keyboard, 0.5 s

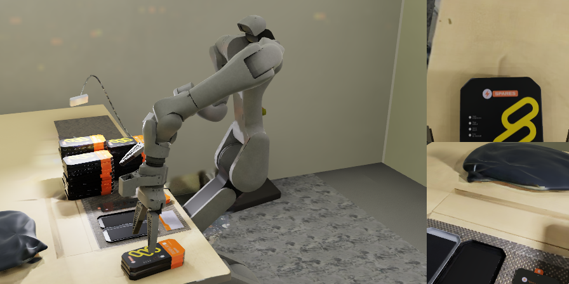R -299 725 1710, -58 59 -56, -69 0 72, 118. L -208 786 1302, -16 98 -11, -49 2 87, 115. Base. Camera 887, 0 34 94, 100 0 0

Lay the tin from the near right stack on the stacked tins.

L> d16 r40 w13 e1 j1
